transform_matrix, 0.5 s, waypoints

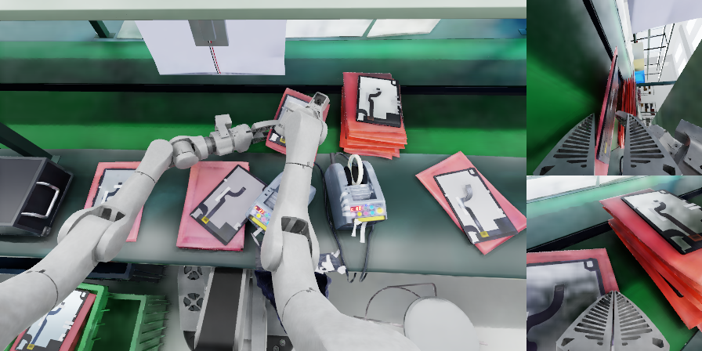R 684 -309 21, 54 -36 -76, -56 -83 0, 0. L 649 -143 50, 47 -84 -27, 4 -29 96, 50. Camera 104 -138 770, 44 4 -90, 3 -100 -3
right matrix: 0.633 -0.557 0.538 0.684 -0.423 -0.830 -0.362 -0.309 0.648 0.002 -0.761 0.021; gripper: 0.000
left matrix: 0.882 0.043 0.470 0.649 0.461 -0.289 -0.839 -0.143 0.100 0.956 -0.274 0.050; gripper: 0.050

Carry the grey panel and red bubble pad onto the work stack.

right matrix: 0.641 -0.554 0.532 0.678 -0.424 -0.833 -0.356 -0.304 0.640 0.003 -0.768 0.031
left matrix: 0.882 0.018 0.470 0.650 0.457 -0.274 -0.846 -0.142 0.113 0.962 -0.250 0.051; gripper: 0.041
